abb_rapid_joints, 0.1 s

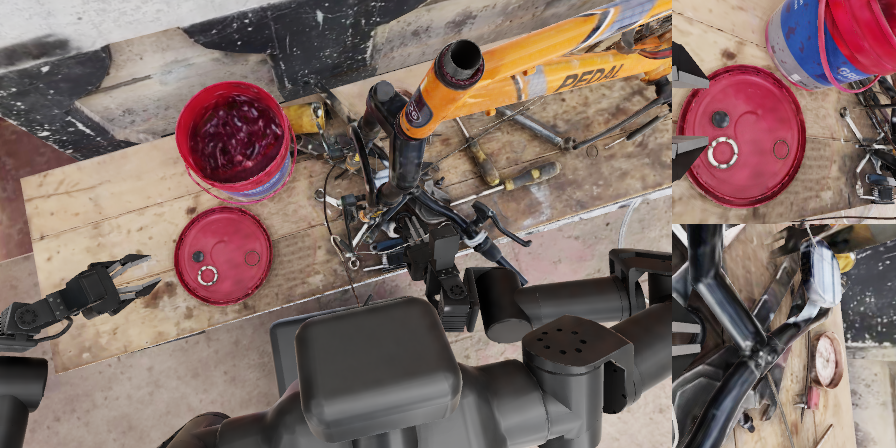R joints -29 -70 94 -146 -60 -11 -74, 287 -160 37, 81 7 -58, 4 -100 -7, 9. L joints 83 62 66 -124 32 -2 -57, 283 360 124, 29 -66 -69, -95 -24 -17, 37. Camera 165 24 969, 16 -3 -99, -19 -98 0
T_ROB_R: MoveAbsJ [-28.8,-70.2,94.5,-145.9,-59.8,-11.3,-73.8], vmax, fine, tool0;
T_ROB_R: g_MoveTo 9.2;
T_ROB_L: MoveAbsJ [82.7,62.0,65.9,-124.0,32.4,-1.6,-57.0], vmax, fine, tool0;
T_ROB_L: g_MoveTo 37.2;

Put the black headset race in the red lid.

T_ROB_R: MoveAbsJ [-28.8,-70.2,94.5,-145.9,-59.8,-11.2,-73.7], vmax, fine, tool0;
T_ROB_R: g_MoveTo 49.8;
T_ROB_L: g_MoveTo 38.7;
